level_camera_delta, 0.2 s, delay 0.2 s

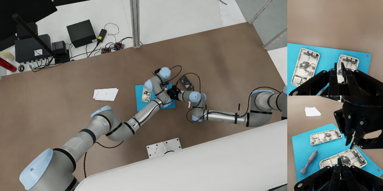R 189 1300 407, -63 71 32, 45 0 89, 0. L 155 1287 468, -2 100 5, 98 1 22, 16. Camera 1337, 1 96 29, 100 -1 0

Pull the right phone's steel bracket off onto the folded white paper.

R500500500500500500499 L505499499500500500499
